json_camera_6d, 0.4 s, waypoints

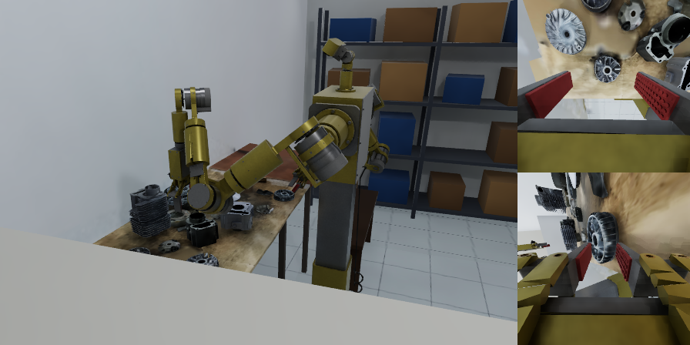R 171 75 1923, -56 66 -49, 34 73 59, 36. L -236 108 1249, 0 94 35, 37 -33 87, 83. Camera 773, 0 -94 -34
{"right": {"position": [0.171, 0.075, 1.923], "rotation": [-0.751, -0.168, 0.639, 0.342, 0.729, 0.593], "gripper": 0.036}, "left": {"position": [-0.236, 0.108, 1.249], "rotation": [-0.930, -0.129, 0.344, 0.368, -0.326, 0.871], "gripper": 0.083}}

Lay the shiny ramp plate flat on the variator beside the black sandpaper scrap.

{"right": {"position": [0.175, 0.034, 1.928], "rotation": [-0.775, 0.044, 0.630, 0.526, 0.596, 0.606], "gripper": 0.037}, "left": {"position": [-0.236, 0.108, 1.249], "rotation": [-0.930, -0.128, 0.345, 0.368, -0.326, 0.871], "gripper": 0.083}}
